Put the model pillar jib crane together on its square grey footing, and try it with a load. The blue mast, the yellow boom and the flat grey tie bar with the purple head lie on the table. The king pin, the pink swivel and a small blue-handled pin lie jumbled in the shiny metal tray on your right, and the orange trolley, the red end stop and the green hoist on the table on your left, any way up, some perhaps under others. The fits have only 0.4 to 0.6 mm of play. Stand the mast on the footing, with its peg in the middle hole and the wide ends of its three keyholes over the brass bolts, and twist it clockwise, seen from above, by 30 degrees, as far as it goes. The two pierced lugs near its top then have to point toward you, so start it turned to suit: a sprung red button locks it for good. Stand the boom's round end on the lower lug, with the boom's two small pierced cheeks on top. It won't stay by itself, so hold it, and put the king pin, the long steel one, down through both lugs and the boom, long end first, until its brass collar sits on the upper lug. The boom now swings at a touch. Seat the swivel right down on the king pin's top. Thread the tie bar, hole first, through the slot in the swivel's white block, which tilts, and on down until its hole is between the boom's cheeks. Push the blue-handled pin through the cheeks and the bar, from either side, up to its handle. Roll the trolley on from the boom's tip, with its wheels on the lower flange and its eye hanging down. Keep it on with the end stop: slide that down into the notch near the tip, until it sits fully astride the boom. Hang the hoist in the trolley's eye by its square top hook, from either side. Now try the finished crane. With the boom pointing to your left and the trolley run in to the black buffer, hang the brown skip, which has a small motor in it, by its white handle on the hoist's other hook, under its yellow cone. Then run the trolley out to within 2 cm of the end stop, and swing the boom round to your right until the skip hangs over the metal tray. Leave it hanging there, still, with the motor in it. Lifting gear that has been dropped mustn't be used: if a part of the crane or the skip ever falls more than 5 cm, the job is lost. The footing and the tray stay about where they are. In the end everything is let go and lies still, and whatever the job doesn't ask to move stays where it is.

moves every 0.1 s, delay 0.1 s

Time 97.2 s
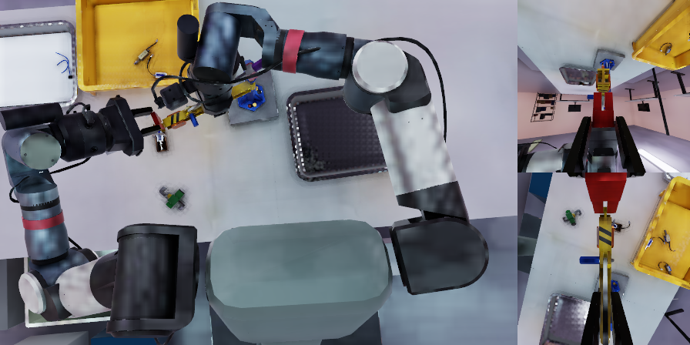C583 R470726321481598492458499591009e544657308 L444720308571561535458498591030e406700225

L500504500
hold
hold
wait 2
L499499500499501501490
L499498500498502503490
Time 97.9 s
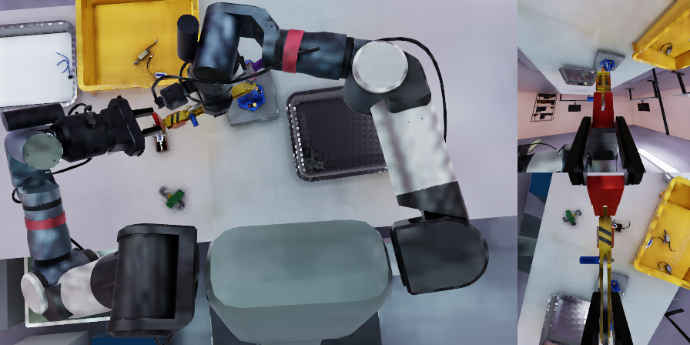C583 R470726321481598492458499591009e544657308 L444720308571561535458498591030e406700225

L499498500498502503490
L500500500
L500501500
L500501500
hold
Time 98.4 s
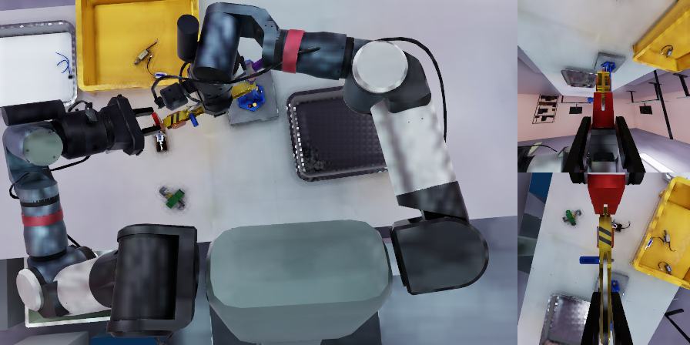C583 R470726321481598492458499591009e544657308 L443720308570563532459498591030e405699226

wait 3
L499501500
L499502500
L500503500
L500503500
L500502500
L500502500
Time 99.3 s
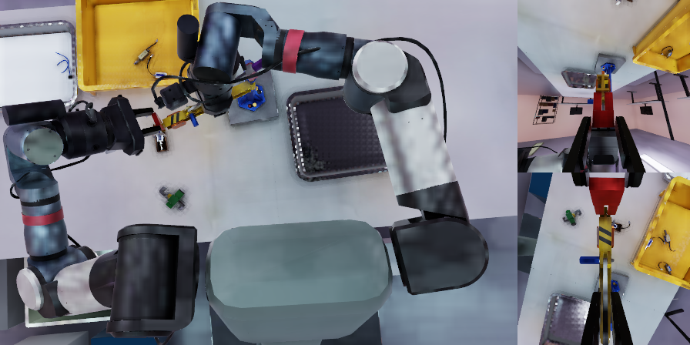C583 R470726321481598492458499591009e544657308 L443721308570564532460498591030e405699226

L501503500
L501503500
L500505500
L500508500
L499507499
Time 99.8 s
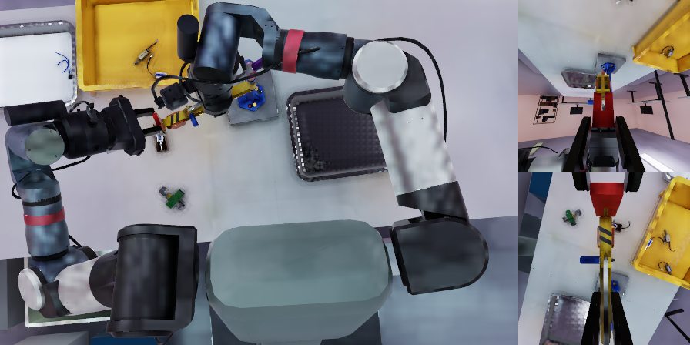C583 R470726321481598492458499591009e544657308 L444723308570563532460498592030e405700226

L499503499
hold
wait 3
L499505500
L499508500
L499510500
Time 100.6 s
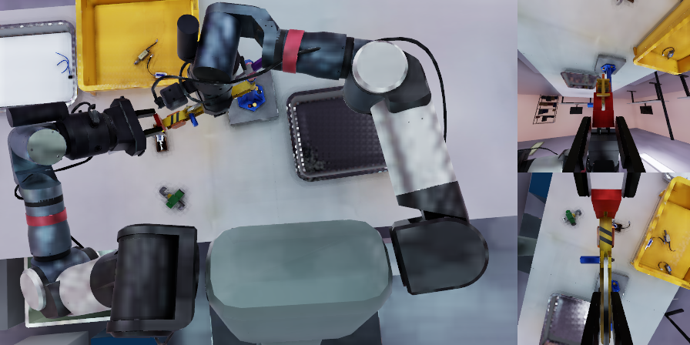C583 R471726321481598492458499591009e544657308 L443725308570563532459498591030e406701226

L500510500
L500510500
L500509499
L500505499
L499503500
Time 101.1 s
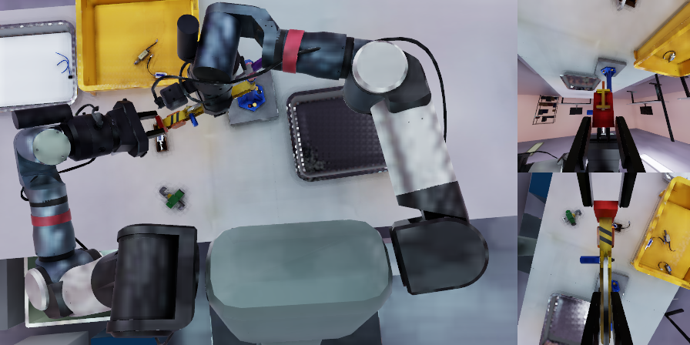C583 R471726321481598492458499591009e544657308 L444728308570563532459498591030e407702225

hold
hold
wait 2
L500501500500500500514
L500501500500500500511
L500501500500500500509
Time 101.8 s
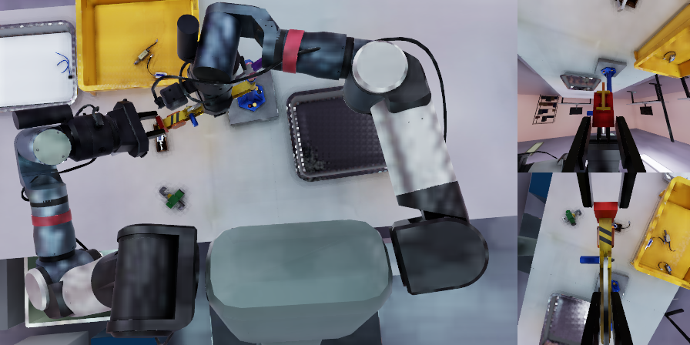C583 R471726321481598492458499591009e544657308 L443729308570564532459499591040e407701225

hold
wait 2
L494494497
L488488493
L488499488497498504500
L492511484495496507500
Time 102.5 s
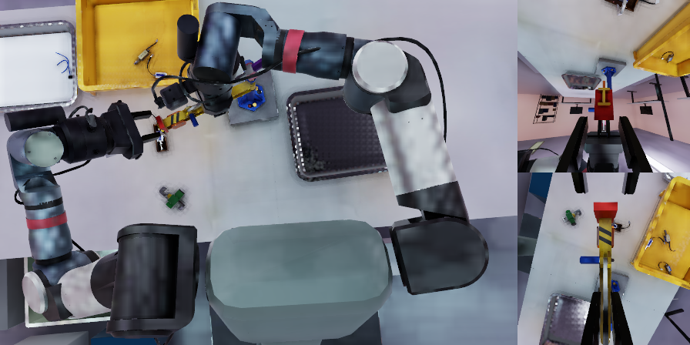C583 R471726321481598492458499591009e544657308 L440727305569565532458499591040e407700222

L499526477492494510500
L503536472489492512500
L507544466487491513500
L507547465487490514500
L507549464488490515493
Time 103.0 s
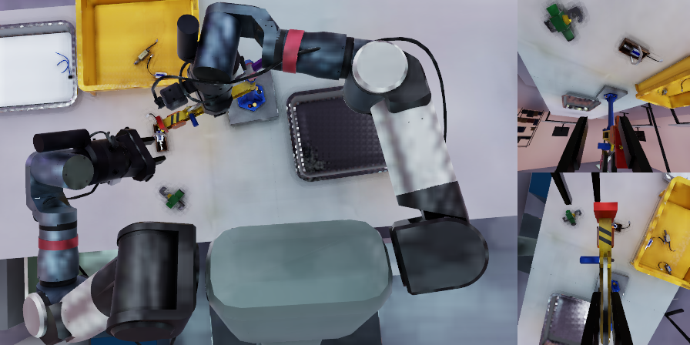C583 R471726321481598492458499591009e544657308 L440746291547584526444505583040e410700211

L508548464488489515493
L509545465489489514494
L509542468491490514500
L508534474493492511500
L507527478494494508500e525511489
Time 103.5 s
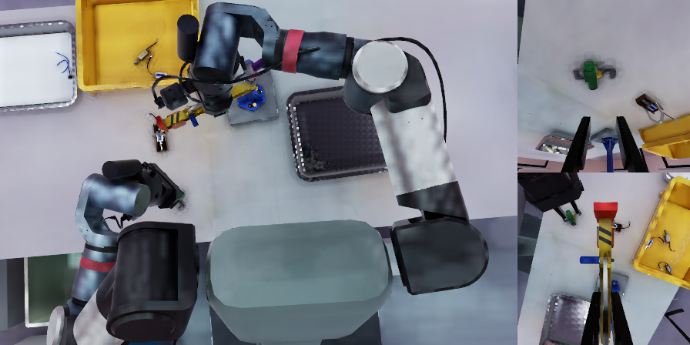C583 R471726321481598492458499591009e544657308 L443769275518597516428502570032e419703201

L504519485496495506500e520509492
L505513490497496503500
L502506495
L501502498
hold
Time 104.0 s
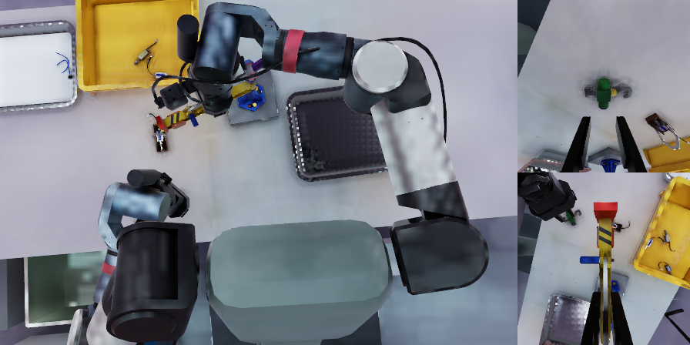C583 R471726321481598492458499591009e544657308 L444774270512598513425500566032e426705199

hold
L500508500
L500516501
L501518502
L502516503
L502514503
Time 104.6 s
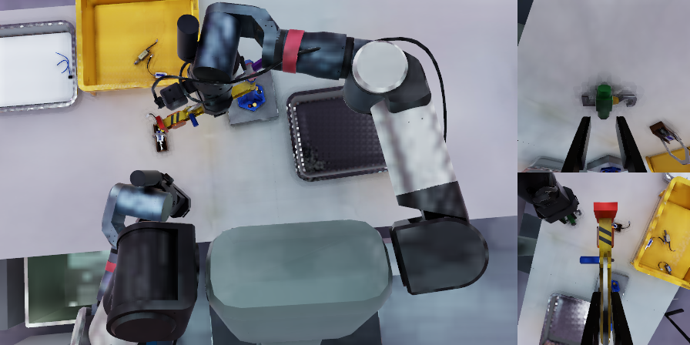C583 R471726321481598492458499591009e544657308 L444782270511599512425500566032e427707200

L502513503
L502511503
L502510503
L501505502501501500469
L500501501501501500469
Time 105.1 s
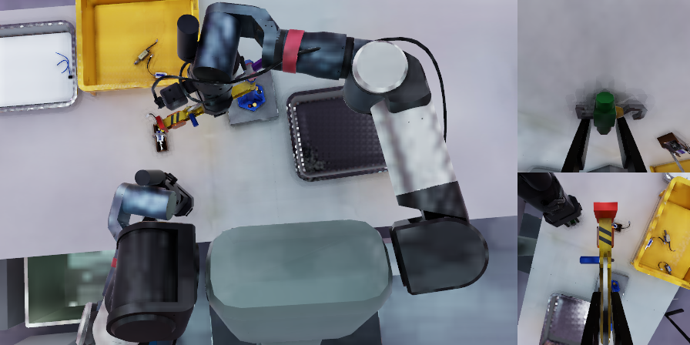C583 R471726321481598492458499591009e544657308 L445786271512599513425500566019e428708201

L500500501500500500482
L500500501500500500482
L500500501500500500482
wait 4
L499490500
L499480501
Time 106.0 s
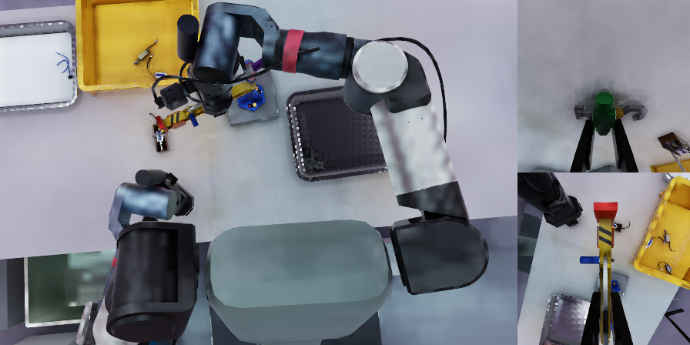C583 R471726321481598492458499591009e544657308 L445785271512598513425501566020e428708201

L490478509503494493490
L483480517505488486490
L469481526506481479490
L464480534507476472490
L464478540506474468490
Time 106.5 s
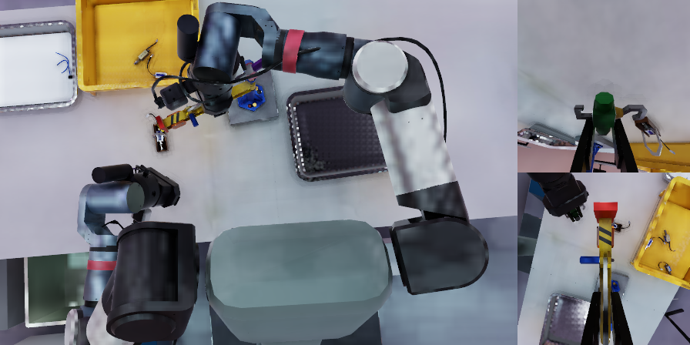C583 R471726321481598492458499591009e544657308 L436774281538589526415523547020e423707204

L472476542504475466490
L485476543502478464490
L494476544501480462490e499517543
L506476546498483460490
L516476547497486459490
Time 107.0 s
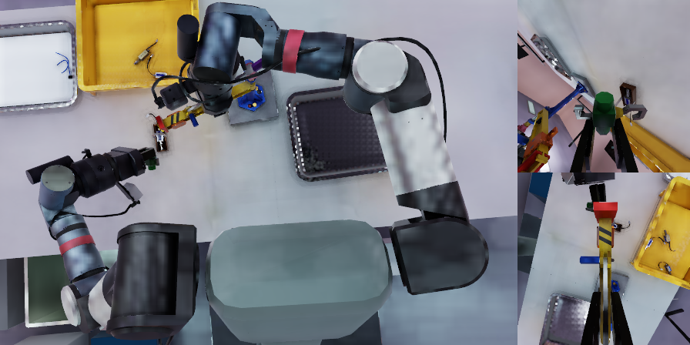C583 R471726321481598492458499591009e544657308 L430762303571550549437576514020e421711221

L526476546497490460490
L532477543496493461490
L531481536496496467490
L528484530497497473490
L521488516498498482490
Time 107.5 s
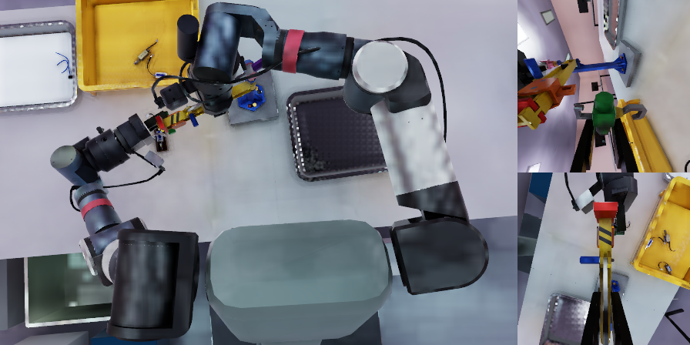C583 R471726321481598492458499591009e544657308 L444752323582504557493600502020e426716240

L516491505499499489490
L509495497499500495490
L505498495
L502499495
L502499497
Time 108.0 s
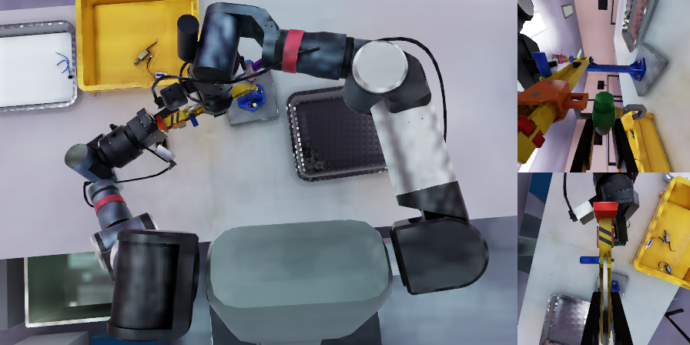C583 R471726321481598492458499591009e544657308 L449749322582497557503600500020e429718242

hold
hold
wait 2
L499500499
L499500498
L500500497
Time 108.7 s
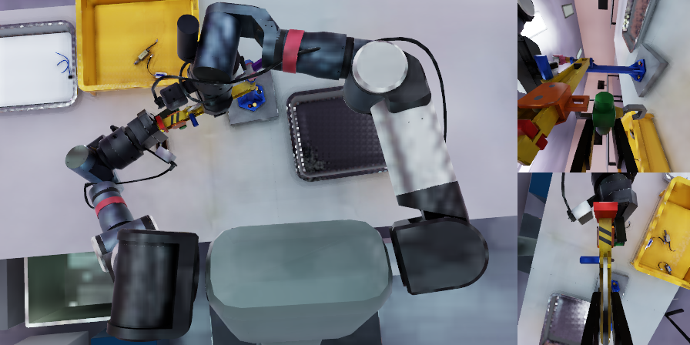C583 R471726321481598492458499591009e544657308 L449749322582497558503600500020e430718241

L501500497
L501500497
L501500498
L501500498
L501499498
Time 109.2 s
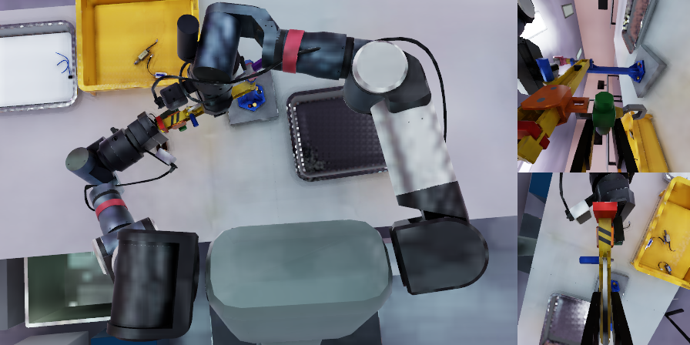C583 R471726321481598492458499591009e544657308 L449749321582497558503600500020e430719239

L502500496
L503500494
L502500496
hold
hold
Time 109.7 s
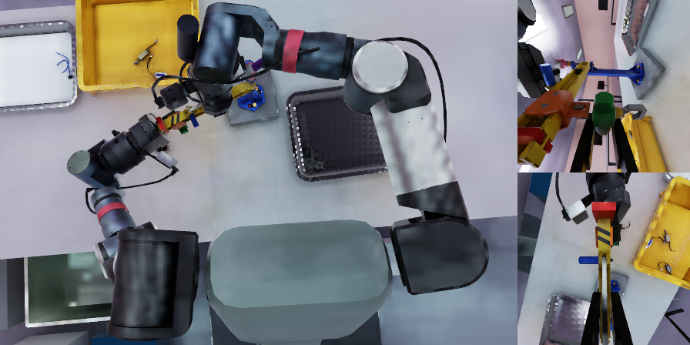C583 R471726321481598492458499591009e544657308 L450749319582497557503600500020e431719237

hold
L501500497
L503501495
L502504496
L501506498
L500504499
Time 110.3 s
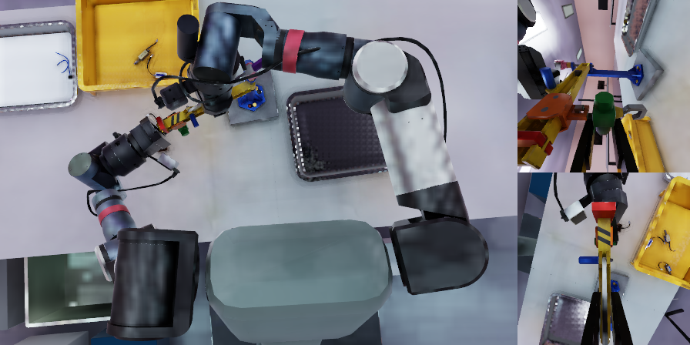C583 R471726321481598492458499591009e544657308 L451750318581497558503600500020e431719236

hold
hold
hold
L500500500500500500514
L500500500500500501511
L500500500500500501509
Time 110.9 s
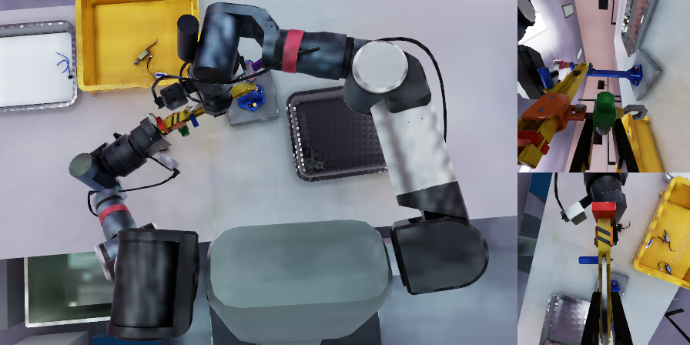C583 R471726321481598492458499591009e544657308 L451750318582497558503600501030e431719237

hold
hold
hold
L492501494
L484501488
L473507481500500505500
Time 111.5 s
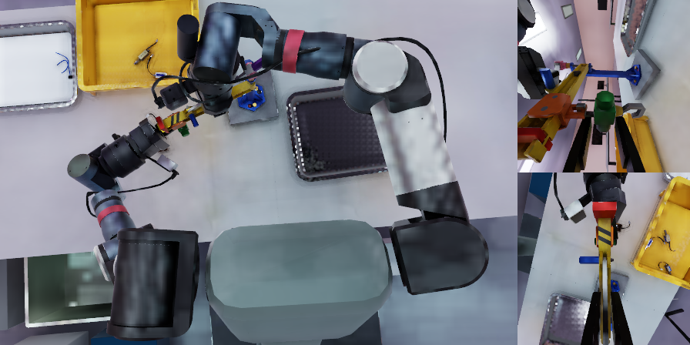C583 R471726321481598492458499591009e544657308 L448751316582498558503600500030e429718235

L467512479499500510500
L461525477497499522500
L459536476496499532500
L455538475495499536500
L453537475495499536500
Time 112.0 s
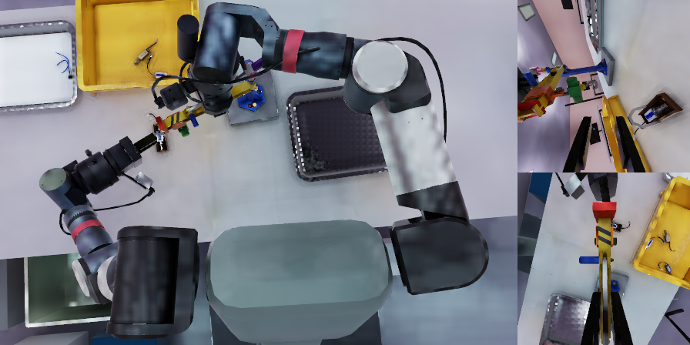C583 R471726321481598492458499591009e544657308 L428765304574535558460592496030e421713227

L449532473496500536500
L447527472496502536500e488484471
L444520473497503535500e488483473
L445516473497503533500
L443513473497504533500
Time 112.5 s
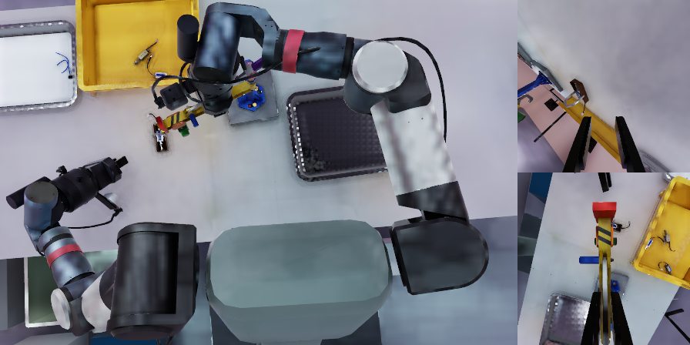C583 R471726321481598492458499591009e544657308 L400779291538575553413549493030e416706213

L442510474497505535500
L447504478498509538505
L455500482499514540505
L468495491501518539500
L479492496501520538500
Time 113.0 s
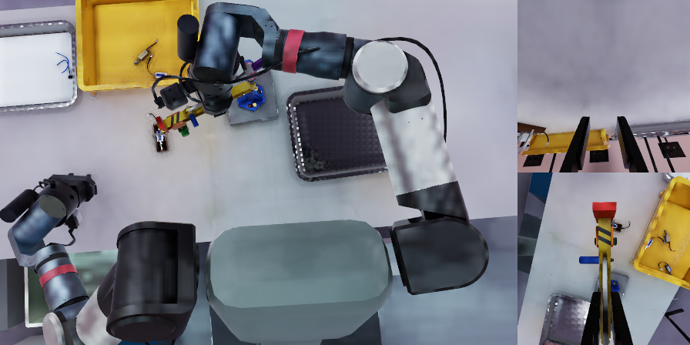C583 R471726321481598492458499591009e544657308 L372779282485584551405473516034e419702202

L490483503503521537500
L497477507503523536500
L506469512505524535500
L513463516506524534500e522499482
L526459518508524531500e521496481
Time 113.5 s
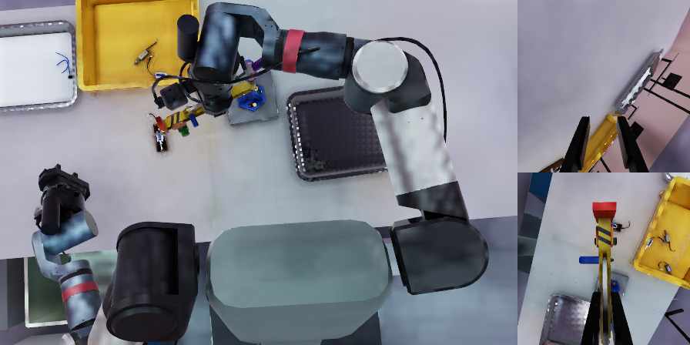C583 R471726321481598492458499591009e544657308 L372766288462562569451424542034e426700193

L535456519510524529500
L544460518512520519500
L549465517514516510500
L554474517516510494500
L558482516517505480500
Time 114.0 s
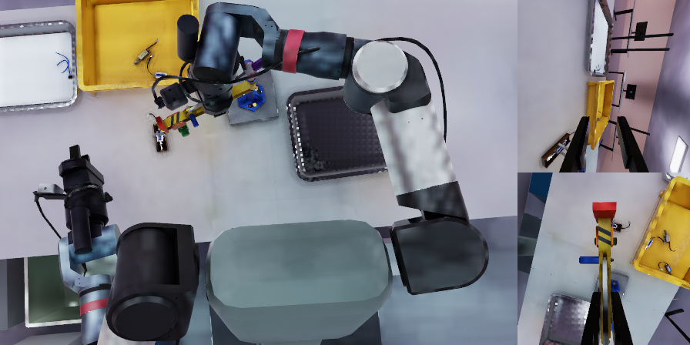C583 R471726321481598492458499591009e544657308 L397745299476531592481406526034e432697186

L561488516518501470500
L562491515519499463500
L561494513519497460500
L560496511518497460500
L557499507516496459500
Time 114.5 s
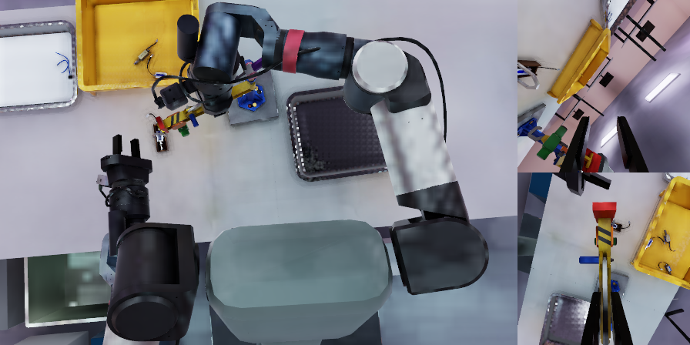C583 R471726321481598492458499591009e544657308 L428741305487510599423436496034e437701186

L554502504514496459500
L549504502513496461500e508513511
L545505501512496464500e506514513
L535504507509498472500
L526503513507498478500
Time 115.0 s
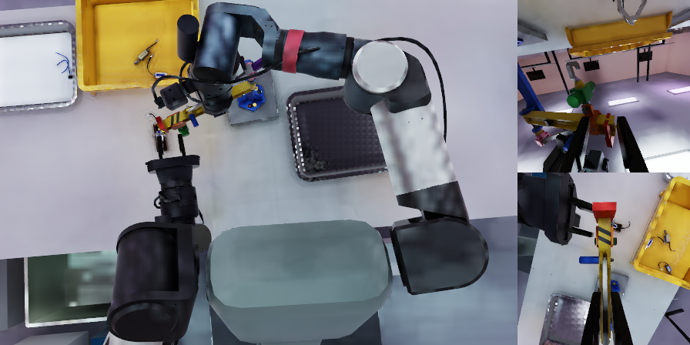C583 R471726321481598492458499591009e544657308 L449742306484500599402492484034e442707191

L512500518504498488500
L504500522501500497500
L506499518500500500493e500510513
L514499512500500500493e503508511
L520500510500500499494
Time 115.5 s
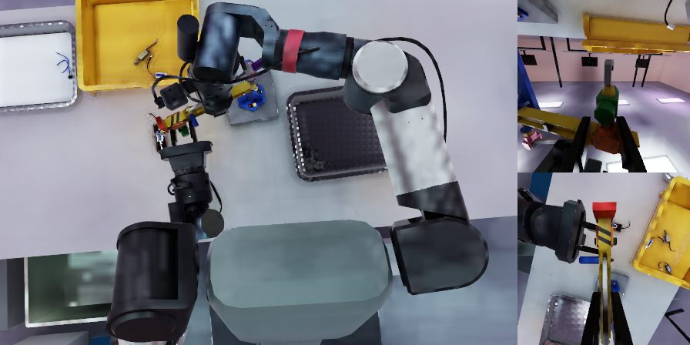C583 R471726321481598492458499591009e544657308 L454742314482499598402501482028e446713197

L521500510
L523500511
L523499511e505508513
L523499511e501508515
L523499511
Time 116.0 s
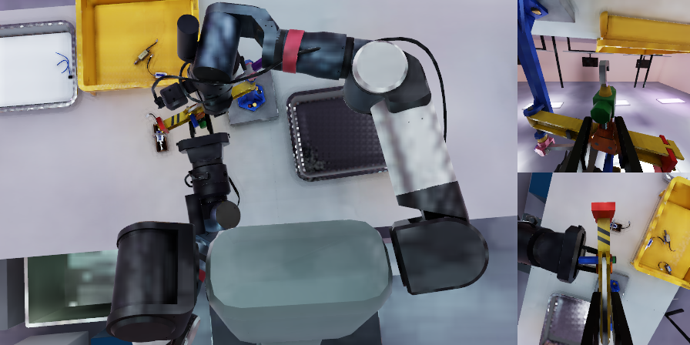C583 R471726321481598492458499591009e544657308 L466742320482499598402502482026e451717203

L518499509
L515499507
L508500504e495504509
L504500502e491502507
hold
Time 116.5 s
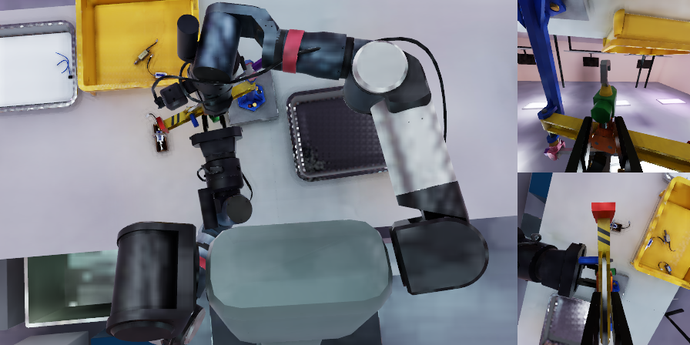C583 R471726321481598492458499591009e544657308 L470742322481499598402502482026e453719206

hold
hold
hold
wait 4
L500500500500501500508
L500500500500501500508
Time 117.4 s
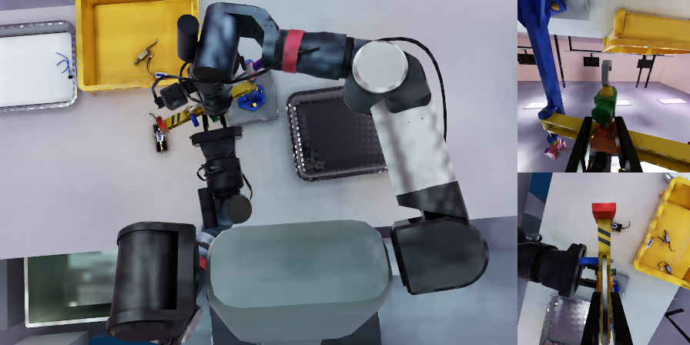C583 R471726321481598492458499591009e544657308 L471742322482499598402502482029e452719207

L499500500500500500505
hold
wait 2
L502500489
L504500478
L502506469496501511500
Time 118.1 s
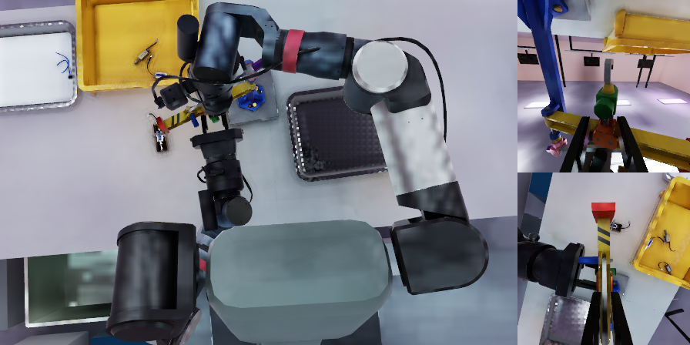C583 R471726321481598492458499591009e544657308 L472742316482499598402499482034e450716203

L498510466492503522500e484486479
L493515466488504533505e482484478
L491517469486505541505
L488518474486506543507
L485518478487506543505
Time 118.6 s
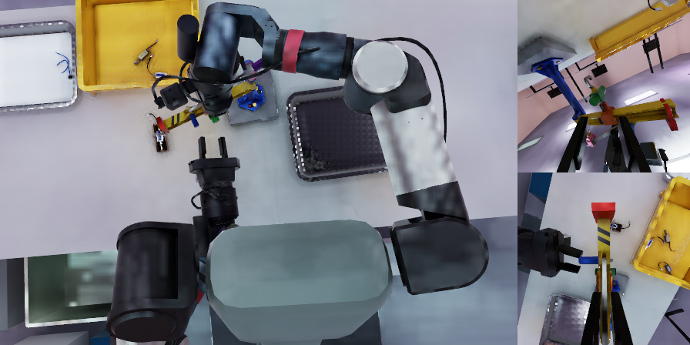C583 R471726321481598492458499591009e544657308 L469749302488509599419441495040e446710194

L483517487490507544505
L482516494492508544500e494495496
L480516498493508544500
L480515500493508544500
L479514501494507545500
